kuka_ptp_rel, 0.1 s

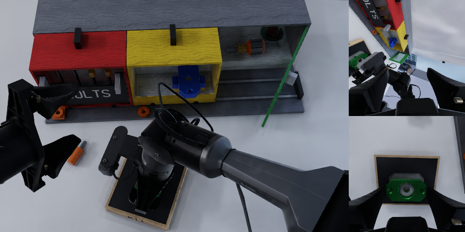R joints 57 116 -87 4 58 -20, 234 63 58, 5 13 -99, 96 -28 1, 84. L joints 5 45 -44 -60 52 -34, 235 161 309, 71 -58 -39, 40 -13 91, 81. Camera -9 17 755, 48 0 -88, 1 -100 0

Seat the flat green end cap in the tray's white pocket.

R: PTP_REL {A1 0.31, A2 0.45, A3 -0.59, A4 -0.13, A5 0.01, A6 0.32}
R: GRIP(77.0)
L: GRIP(80.3)
